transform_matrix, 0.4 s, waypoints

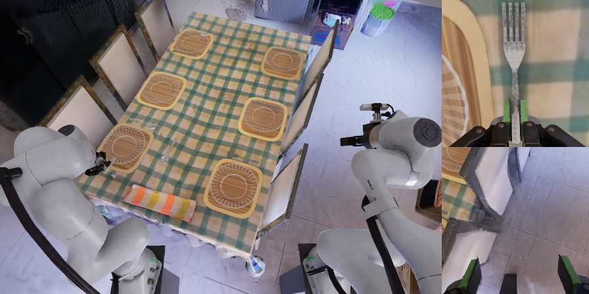R 350 -440 400, 48 0 -88, 3 -100 2, 88. L 426 620 38, -2 -3 -100, -92 38 1, 11. Camera -150 35 1225, 51 0 -86, -1 -100 -1
right matrix: 0.879 0.029 0.475 0.350 0.035 -0.999 -0.003 -0.440 0.475 0.019 -0.880 0.400; gripper: 0.088
left matrix: -0.381 -0.924 -0.017 0.426 -0.924 0.381 -0.028 0.620 0.032 0.005 -0.999 0.038; gripper: 0.011

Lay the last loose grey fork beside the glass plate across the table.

left matrix: -0.381 -0.924 0.001 0.439 -0.924 0.381 -0.007 0.632 0.006 -0.003 -1.000 0.025; gripper: 0.000
